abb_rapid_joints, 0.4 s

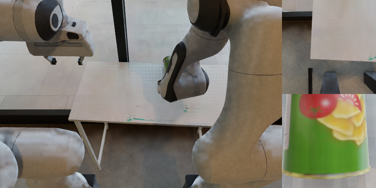R joints 8 32 0 -144 -6 183 55, 450 -174 35, 12 2 -99, 7 -100 -1, 0. L joints -1 -39 -1 -158 0 120 44, 330 243 357, 1 1 -100, -1 -100 -1, 78. Camera -197 -17 834, 63 2 -78, 1 -100 -1
T_ROB_R: MoveAbsJ [8.1,31.6,0.1,-144.5,-5.6,182.7,55.0], vmax, fine, tool0;
T_ROB_R: g_MoveTo 0.0;
T_ROB_L: MoveAbsJ [-0.8,-39.3,-1.1,-158.2,0.3,119.5,44.0], vmax, fine, tool0;
T_ROB_L: g_MoveTo 78.0;

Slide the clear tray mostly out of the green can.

T_ROB_R: MoveAbsJ [10.0,26.6,-1.4,-155.0,-5.6,188.4,55.0], vmax, fine, tool0;
